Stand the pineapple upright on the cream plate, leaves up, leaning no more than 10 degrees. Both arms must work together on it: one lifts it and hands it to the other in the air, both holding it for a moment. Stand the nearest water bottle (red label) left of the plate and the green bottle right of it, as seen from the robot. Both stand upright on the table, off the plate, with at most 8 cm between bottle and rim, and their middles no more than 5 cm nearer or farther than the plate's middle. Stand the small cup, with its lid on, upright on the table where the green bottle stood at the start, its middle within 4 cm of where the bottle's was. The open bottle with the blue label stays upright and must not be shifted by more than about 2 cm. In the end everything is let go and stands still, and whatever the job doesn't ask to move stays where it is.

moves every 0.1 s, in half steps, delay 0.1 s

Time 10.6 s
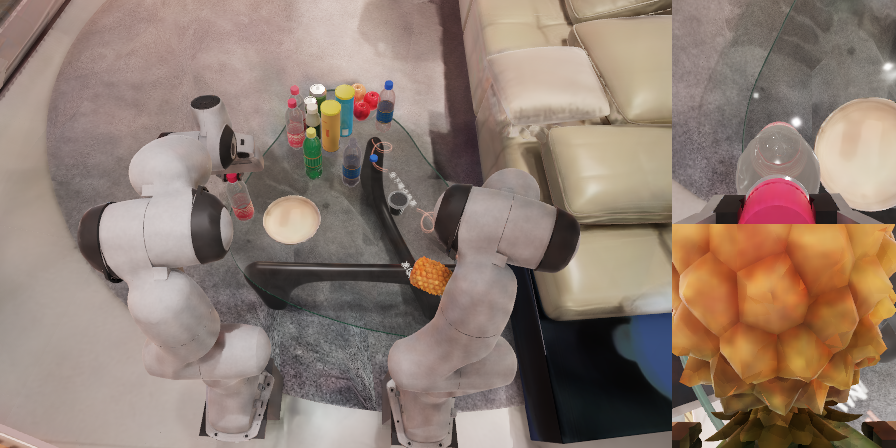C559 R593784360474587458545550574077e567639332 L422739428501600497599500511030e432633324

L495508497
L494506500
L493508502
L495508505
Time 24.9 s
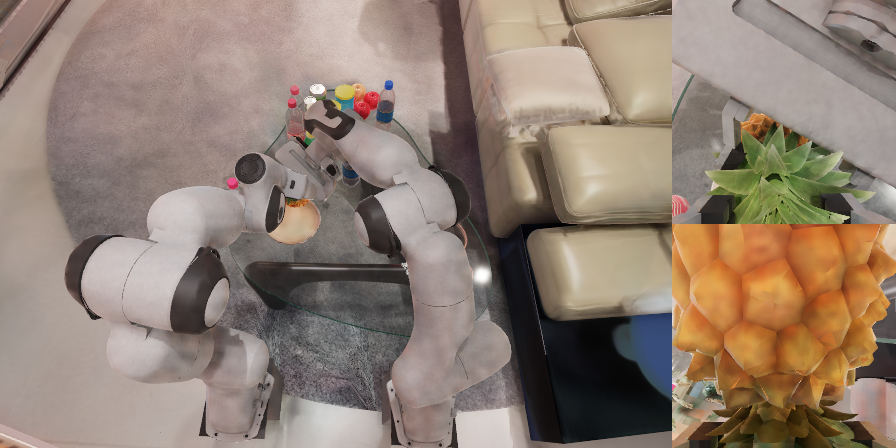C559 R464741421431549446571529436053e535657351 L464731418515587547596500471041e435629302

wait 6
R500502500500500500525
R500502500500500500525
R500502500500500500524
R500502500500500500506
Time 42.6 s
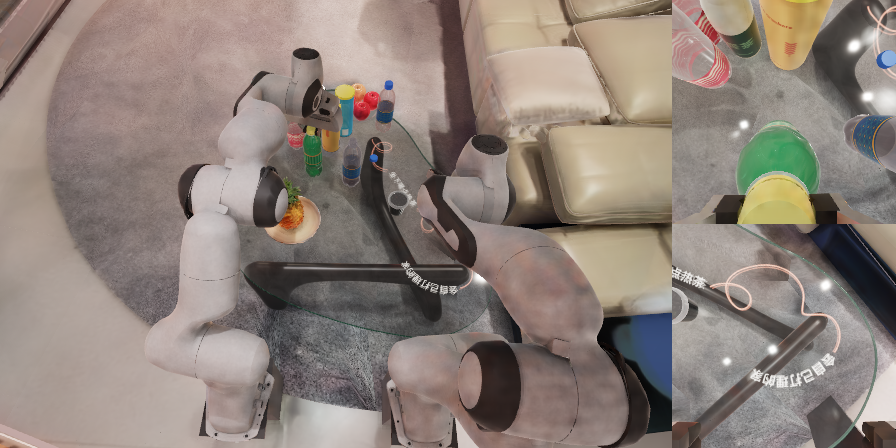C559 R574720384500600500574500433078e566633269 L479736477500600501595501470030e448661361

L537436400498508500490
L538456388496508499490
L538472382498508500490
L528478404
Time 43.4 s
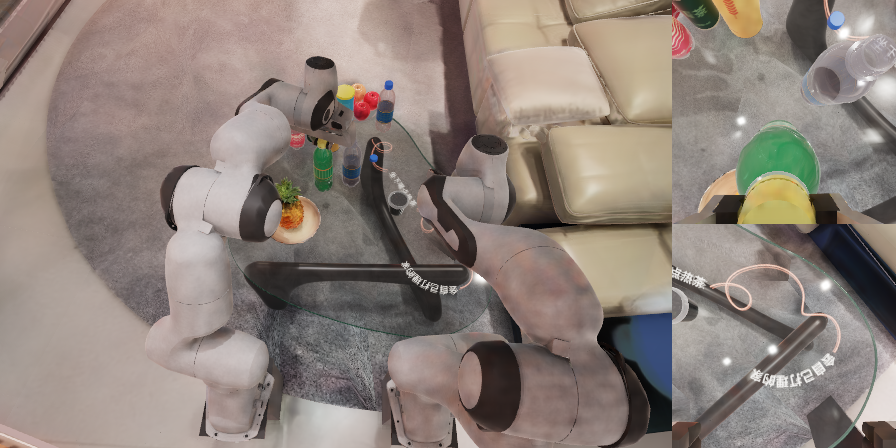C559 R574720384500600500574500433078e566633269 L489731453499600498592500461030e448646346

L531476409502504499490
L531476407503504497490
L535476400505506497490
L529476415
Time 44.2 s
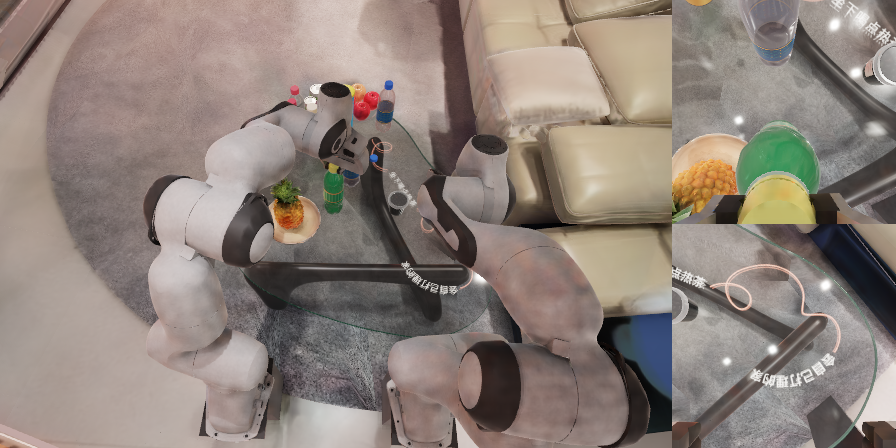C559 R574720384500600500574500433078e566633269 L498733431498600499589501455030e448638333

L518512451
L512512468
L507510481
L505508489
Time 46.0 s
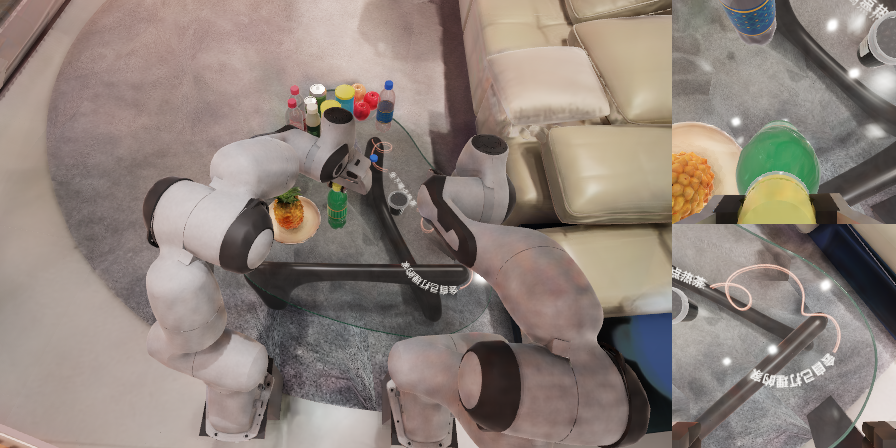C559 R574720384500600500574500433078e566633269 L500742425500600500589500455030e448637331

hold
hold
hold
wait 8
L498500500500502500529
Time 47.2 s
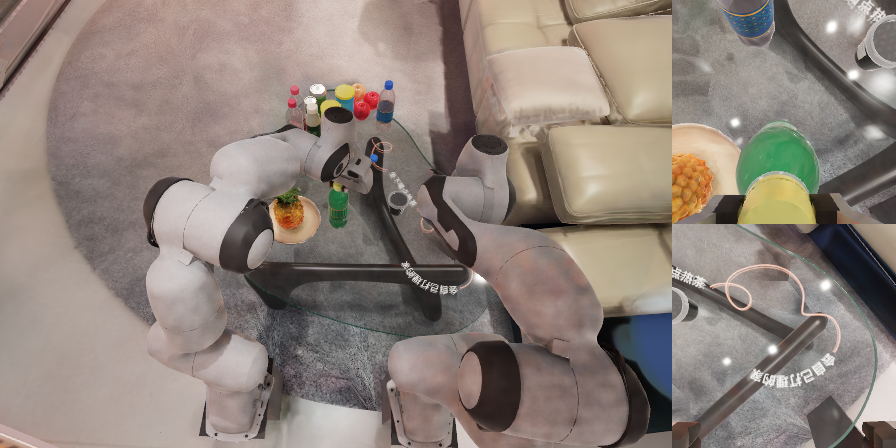C559 R574720384500600500574500433078e566633269 L501741425500600500590500455030e448637331

L498500500500502500529
L497500497500502500524
L495508495
L494512492
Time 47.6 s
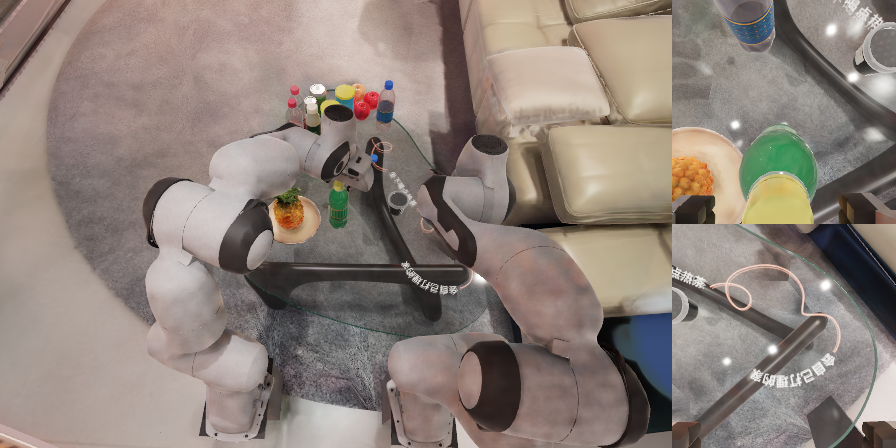C559 R574720384500600500574500433078e566633269 L501740426501600501590500455060e448637331

L494512492
L496512493
L498476493498502501519
L501440496498500501519
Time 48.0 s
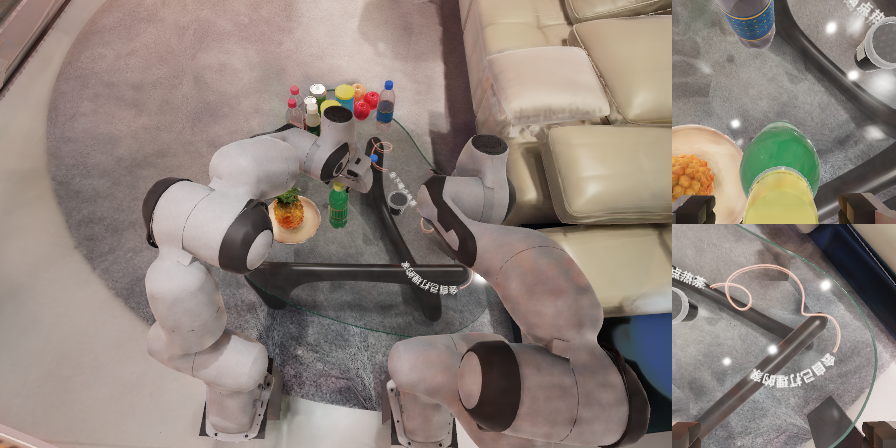C559 R574720384500600500574500433078e566633269 L500741425500600500589500455065e448637330

L528426503498494500513
L556422508500488500500
L560442509500486500500
L574482510500482502500
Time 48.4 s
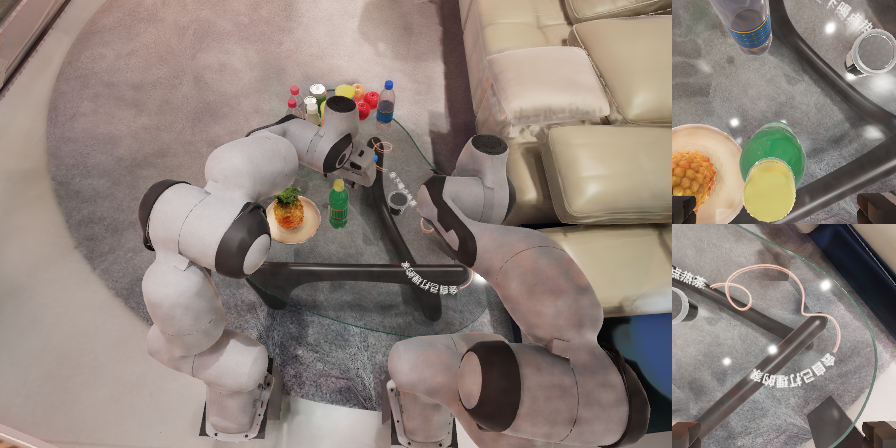C559 R574720384500600500574500433078e566633269 L504731425501600500590499457078e448636329

L582516512500480502500
L590542518500476502500
L571540520499482504500
L574546527501482504500
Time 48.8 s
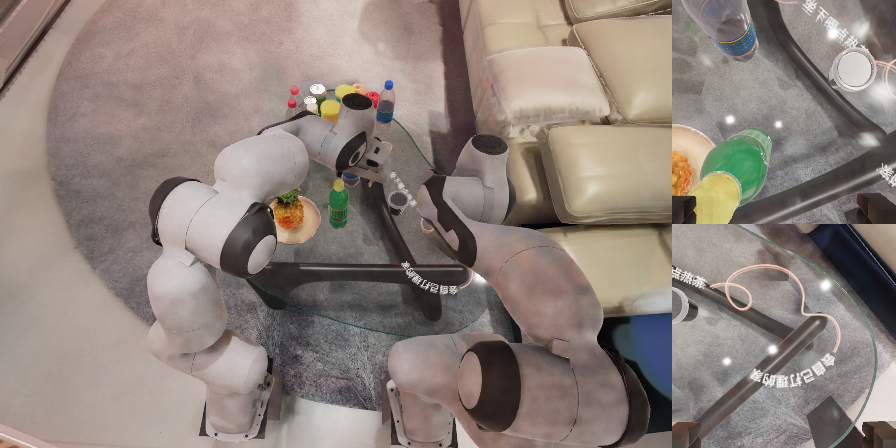C559 R574720384500600500574500433078e566633269 L515733424502600499594498465078e451638332

L577546531501480504500
L587550532503478503500
L571538530503482503500
L573546529505482503500
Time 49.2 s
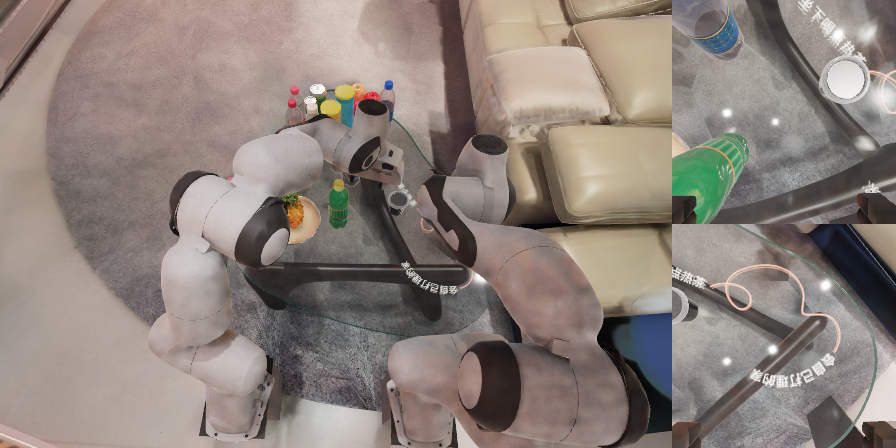C559 R574720384500600500574500433078e566633269 L524739426501600497596498473078e456643338

L575552531505480503500
L581560532505476503500
L567550529505482503500
L567556531507482504500
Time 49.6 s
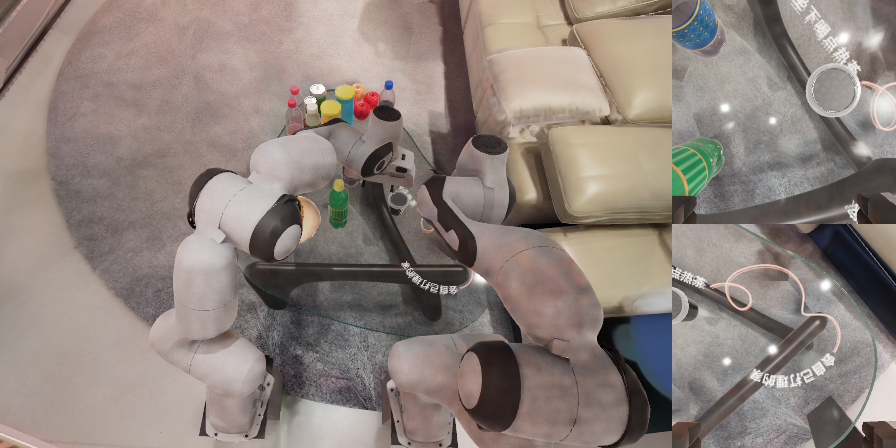C559 R574720384500600500574500433078e566633269 L533745426501600496598498481078e461648343

L566562533507480504500
L572570532507478504500
L559556529507482504500
L561564529508482502500
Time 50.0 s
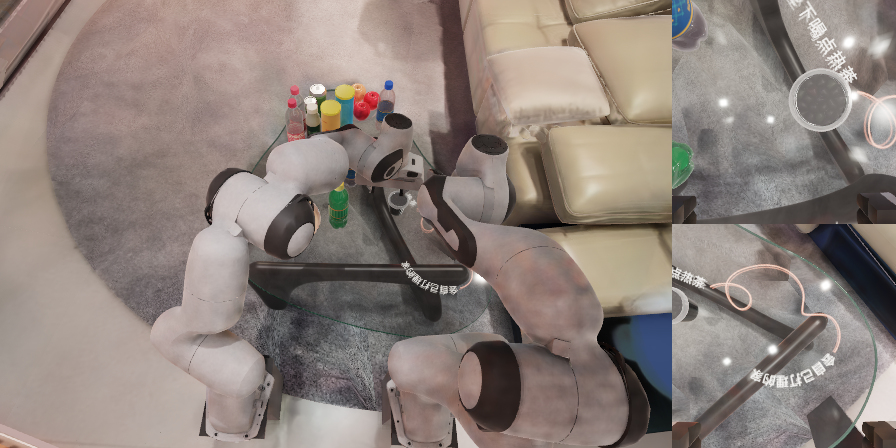C559 R574720384500600500574500433078e566633269 L540754428501600496599499489078e466654348

L556564530510482502500
L554566530509482504500
L553562528509484504500
L541546525507488504500
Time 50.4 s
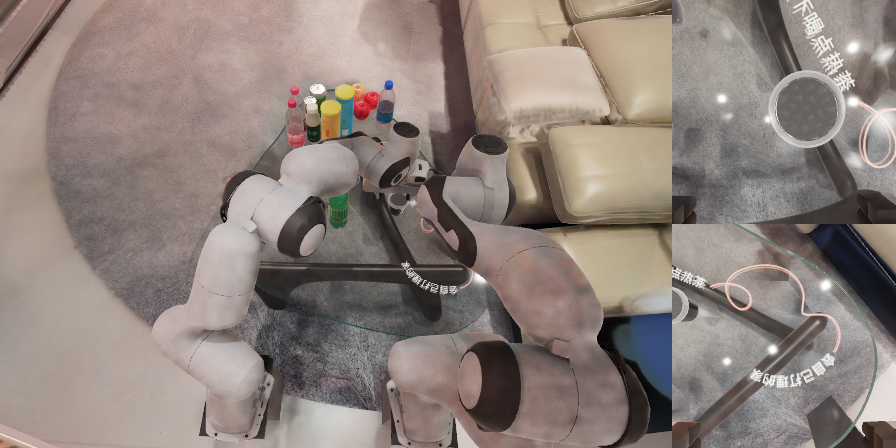C559 R574720384500600500574500433078e566633269 L546762429501600496600499496078e471660351

L537538526508488502500
L531532524510490502500
L529530524510490502500
L528530521509490504500
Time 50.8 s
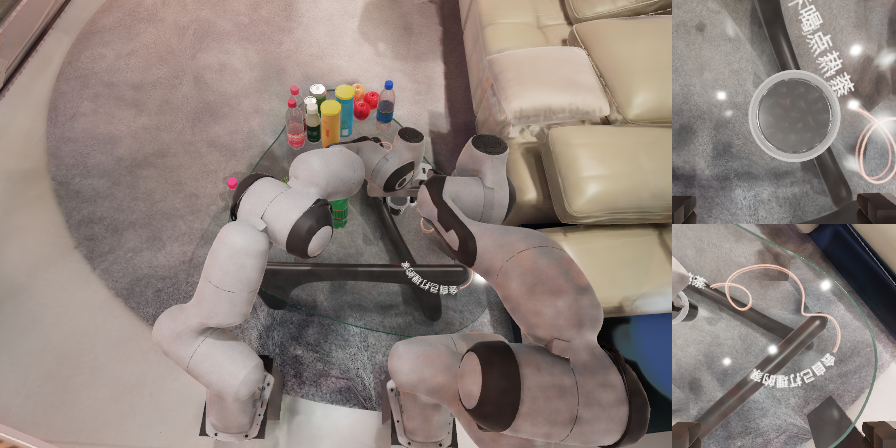C559 R574720384500600500574500433078e566633269 L549766430501600496600499500078e473665353

L528528519509492504500
L528526519509492504500
L526526519510492502500
L524526518510492502500
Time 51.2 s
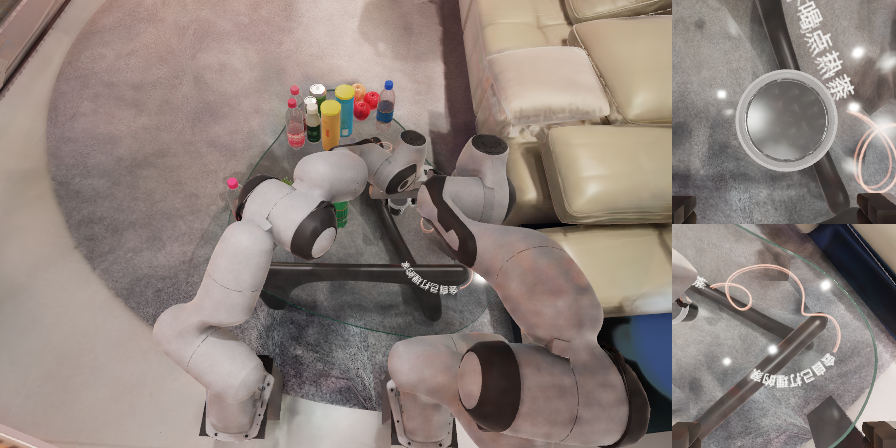C559 R574720384500600500574500433078e566633269 L551769430501600496600499503078e475667354

L522522518508494502500
L518516517507496504500
L517512516507496504500
L515508514507496504500
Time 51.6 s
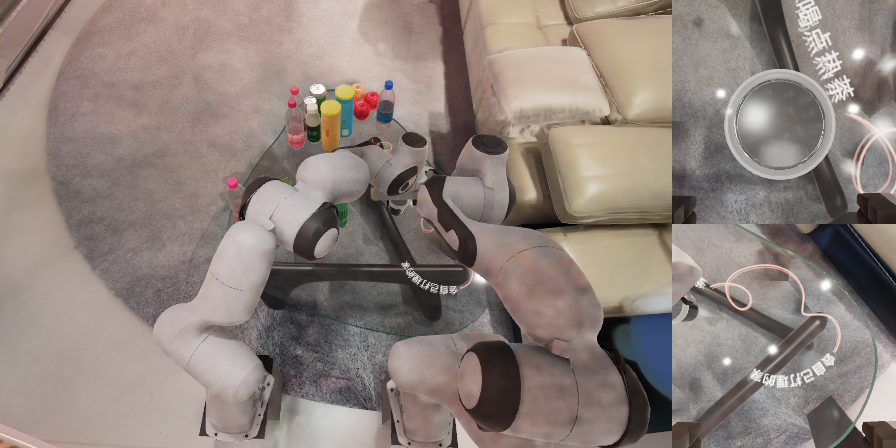C559 R574720384500600500574500433078e566633269 L552771431501600496600499504078e476669354

L513508514507496504500
L513506514507496504500
L512506511507498504500
L508506508505498503500
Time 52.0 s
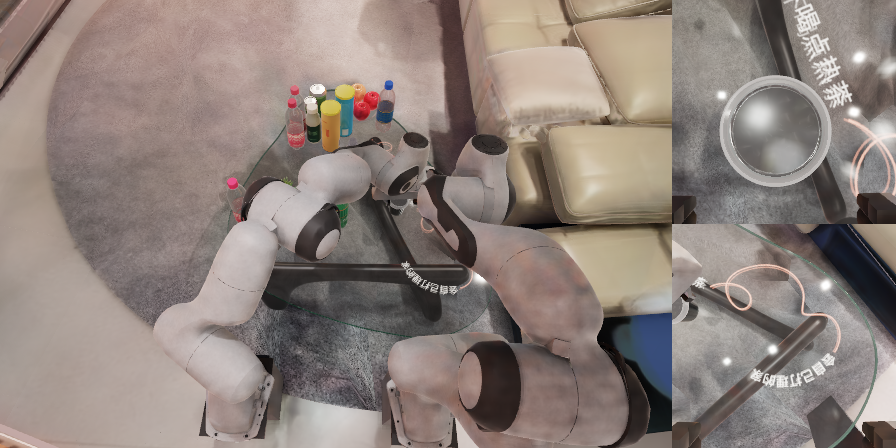C559 R574720384500600500574500433078e566633269 L553771432500600498600500505078e477670354

L505504505
hold
hold
L496498501
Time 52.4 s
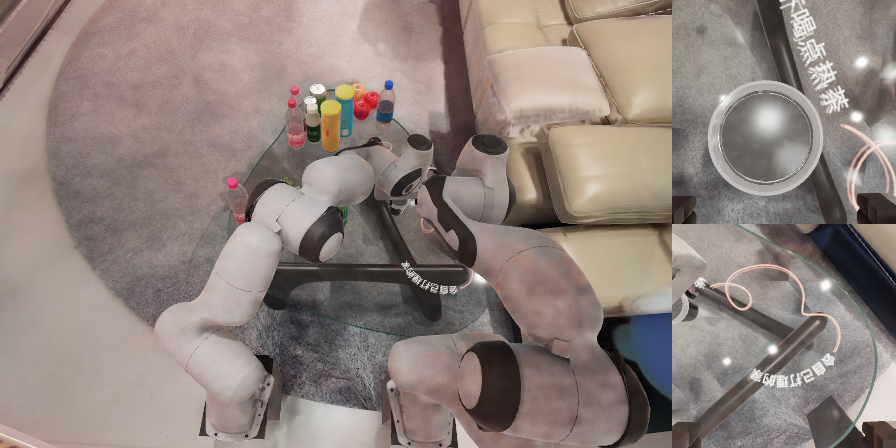C559 R574720384500600500574500433078e566633269 L554772432499600500600501506078e478671354

L496498499
hold
L499498498
L499498498
L499498498
L499498498
L499498498
L492524498
L488550499
L488572499
L491582502
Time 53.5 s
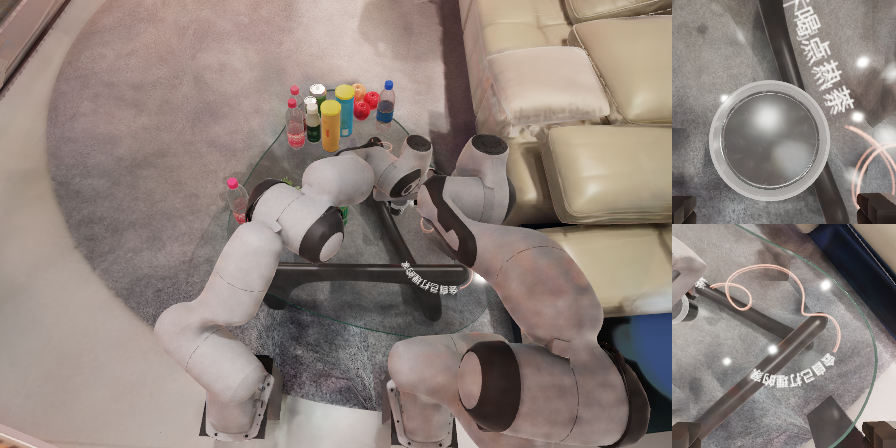C559 R574720384500600500574500433078e566633269 L553776432499600499600501506078e479673355

L495576503
L498554516
L500532527
L502516535
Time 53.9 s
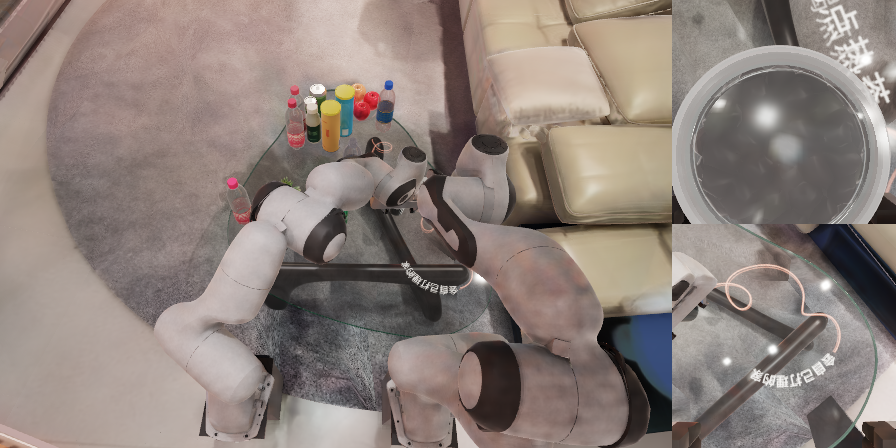C559 R574720384500600500574500433078e566633269 L552785432499600499600502506078e480677357

L503506538
L502506535
L502506532
L501506529
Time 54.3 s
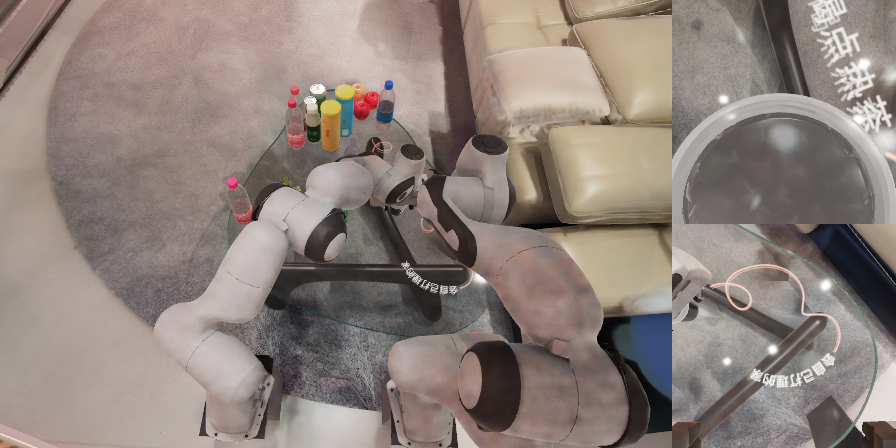C559 R574720384500600500574500433078e566633269 L552785436500600500600500507078e480680358

L500506527
L501506523
L500506516
L500506510
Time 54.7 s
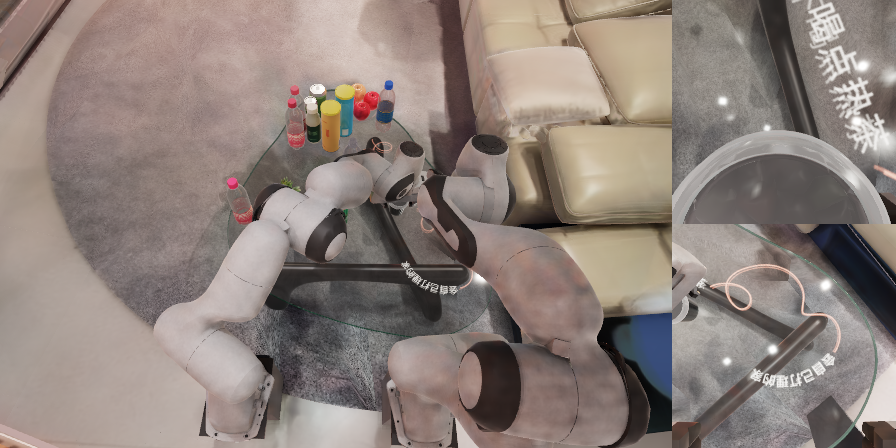C559 R574720384500600500574500433078e566633269 L552785439500600501600500507078e480682359

L500506506
L499506506
L499504506
L499504504
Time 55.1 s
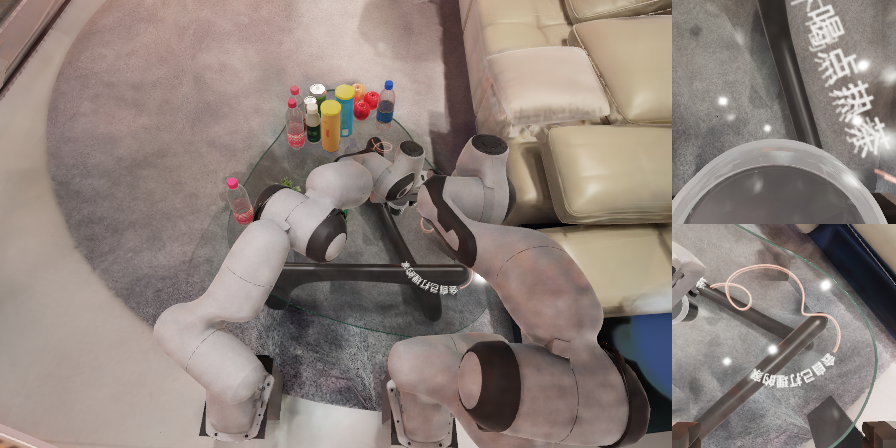C559 R574720384500600500574500433078e566633269 L552786439500600500600500506078e480683359

L499504504
hold
hold
hold
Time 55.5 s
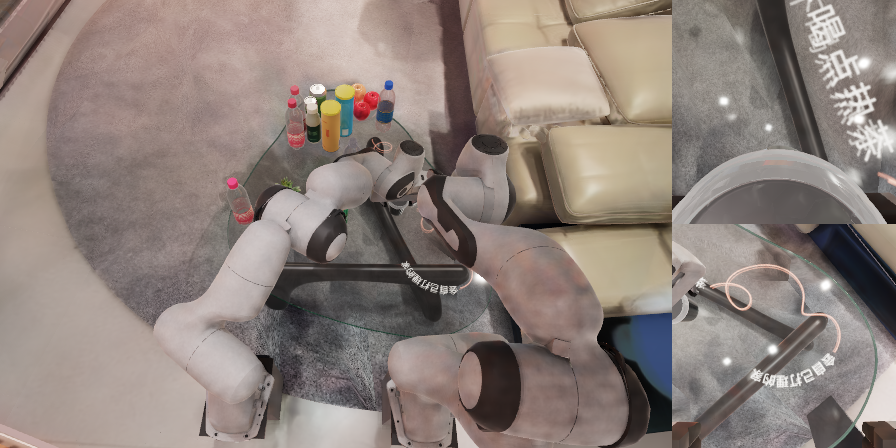C559 R574720384500600500574500433078e566633269 L552787440499600500600501506078e480684360

hold
hold
L500498498500500498495
L500498498500500498495
L500498498500500498491
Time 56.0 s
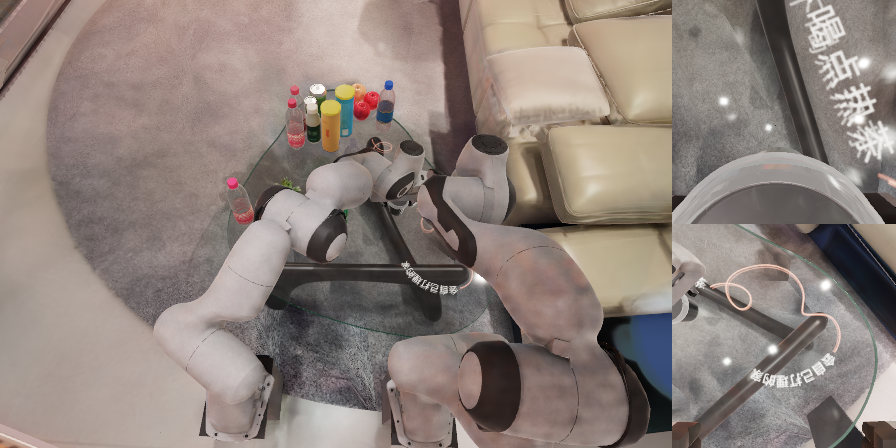C559 R574720384500600500574500433078e566633269 L552787440499600500600501505068e480684360

L500498498500500498491
L500498498500500498491
L500498498500500498491
L500498498500500498495
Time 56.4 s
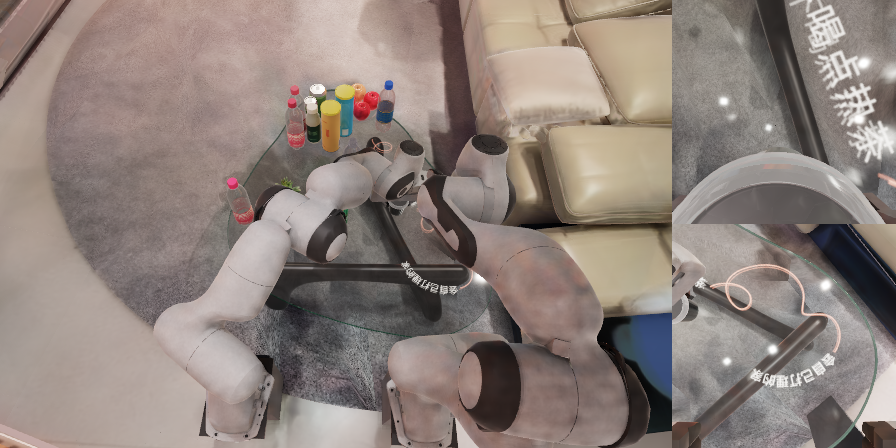C559 R574720384500600500574500433078e566633269 L552787440499600500600501505061e480684360

L500498498500500498495
L500498498500500498495
L500498498500500500506
L499464498
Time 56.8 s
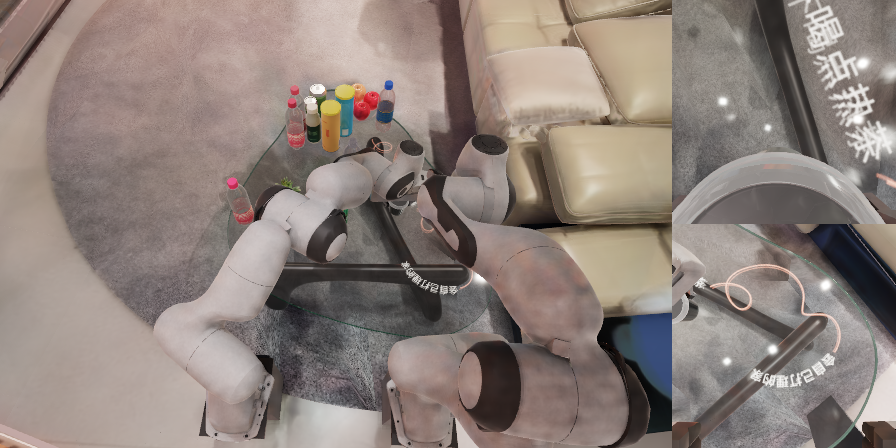C559 R574720384500600500574500433078e566633269 L552787440500600500600500505061e480683360

L497430497
L473394500500506500500
L447368499498512501500
L409368500495518503500
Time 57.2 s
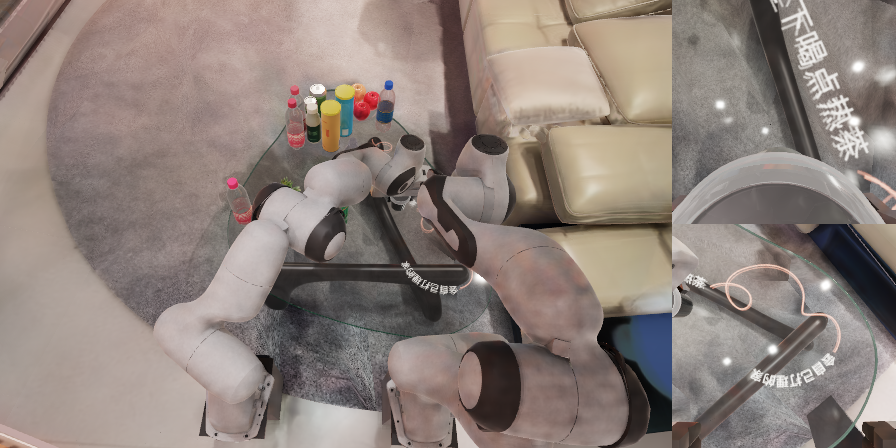C559 R574720384500600500574500433078e566633269 L551776442501600502600498503061e477678358

L383376500495524505500
L367390496495526505500
L364398491495528505500
L367402488495528503500
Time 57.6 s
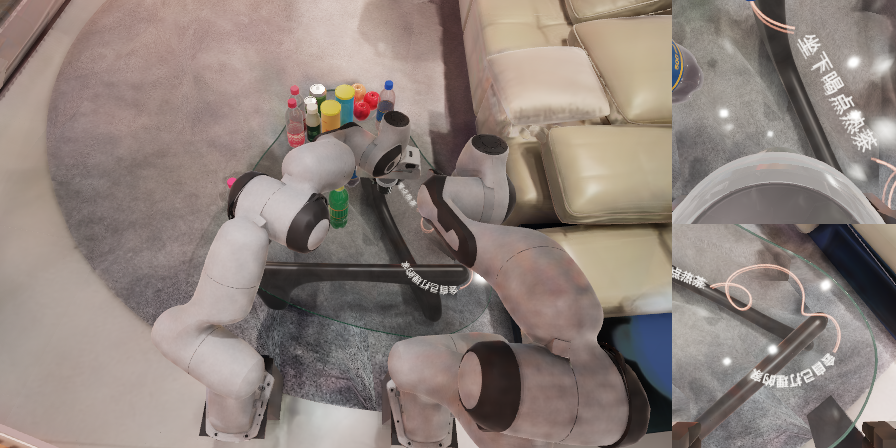C559 R574720384500600500574500433078e566633269 L535759447501600502600499491061e468664356

L371402487495530503500
L371404489495530503500
L370406492495530503500
L381424497495528503500
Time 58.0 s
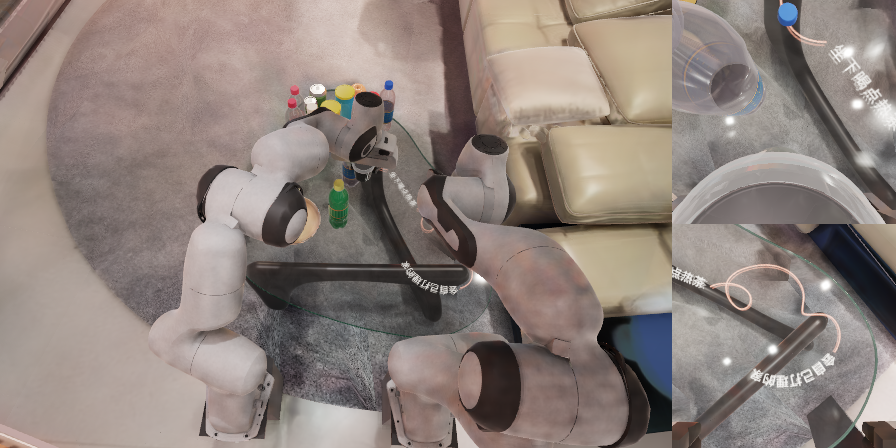C559 R574720384500600500574500433078e566633269 L515746449501600502597499476061e458653351

L395440501495526503500
L406454504495526503500
L438472499495520503500
L442490508495522503500
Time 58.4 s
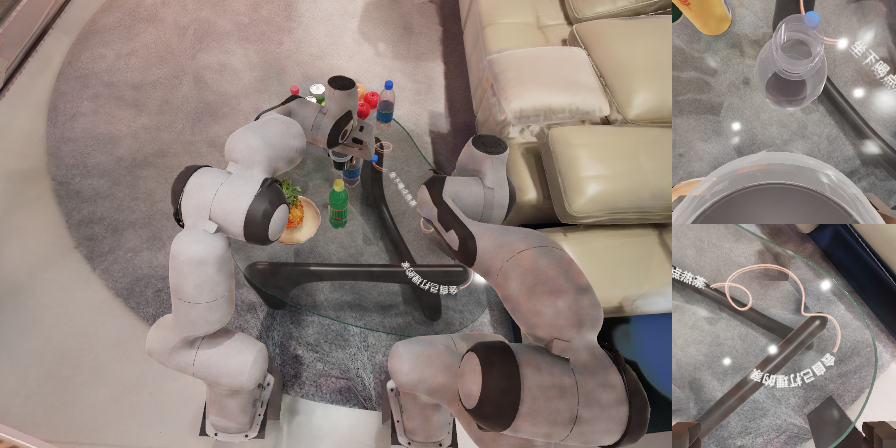C559 R574720384500600500574500433078e566633269 L500738452501600502593500464061e451648348

L442504519495524503500
L431512530495528503500
L446510526495522503500
L454530534496520501500
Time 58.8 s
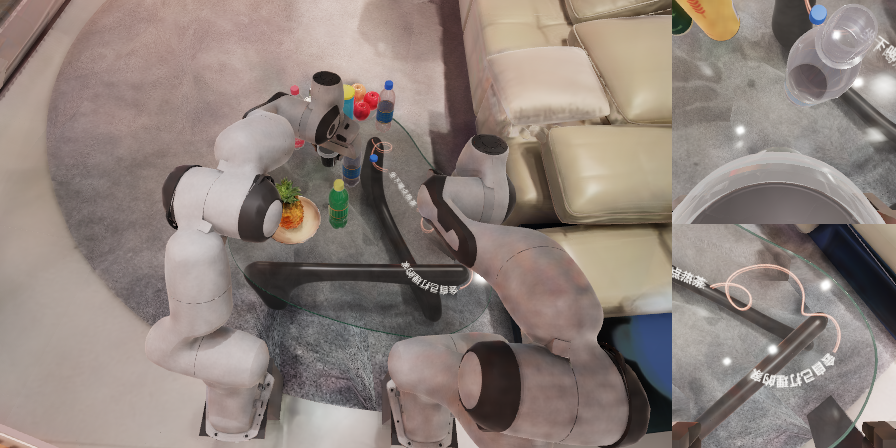C559 R574720384500600500574500433078e566633269 L490738455500600502588500453061e448648349

L467548541496522501500
L472566553498526501500
L483556551498520501500
L486562556500518502500
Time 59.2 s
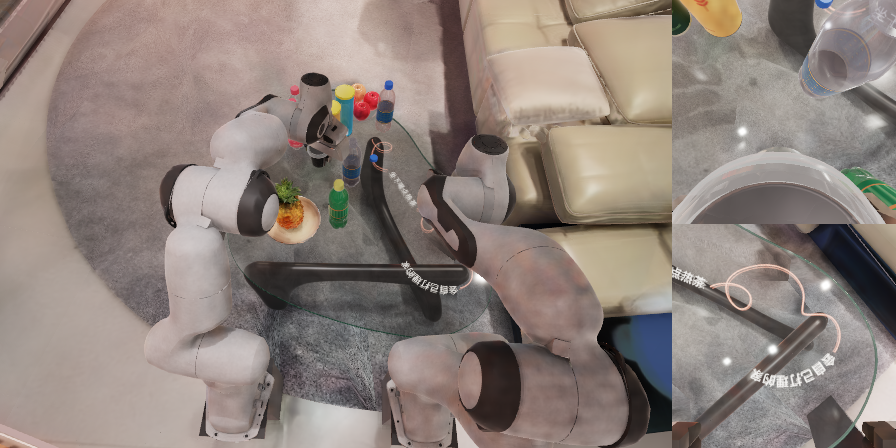C559 R574720384500600500574500433078e566633269 L484745459501600499582499443061e447651353

L489568561501518502500
L487576567501518502500
L492562558501514502500
L489566561501514502500
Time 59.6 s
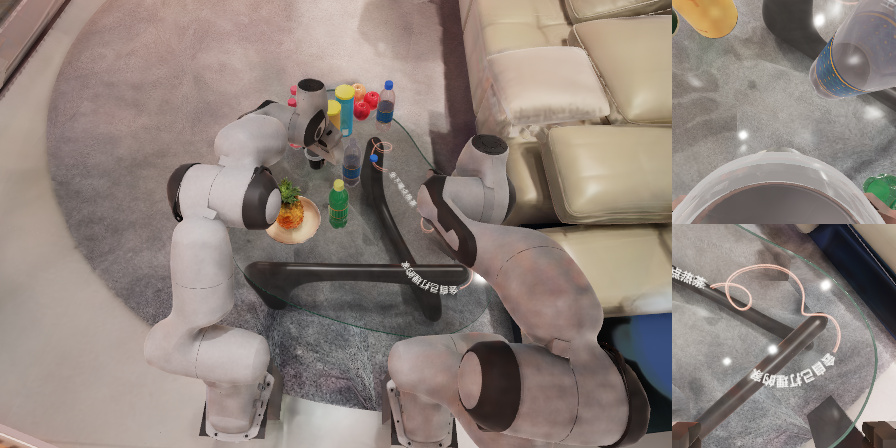C559 R574720384500600500574500433078e566633269 L482755464501600499578498437061e446658359

L488570563501516502500
L485578568503518503500
L489564559503514503500
L491572553503512503500
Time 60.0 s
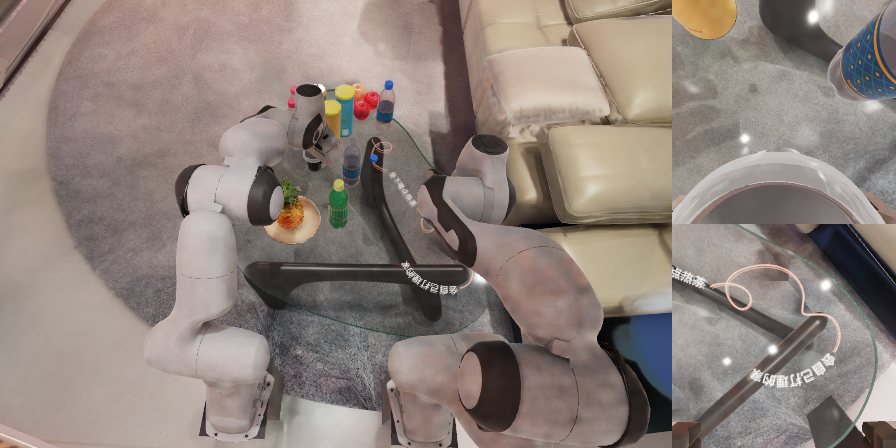C559 R574720384500600500574500433078e566633269 L480764470501600499573498431061e446666365

L494574548501510502500
L495574546501510502500
L496570542501510502500
L495550536503506503500
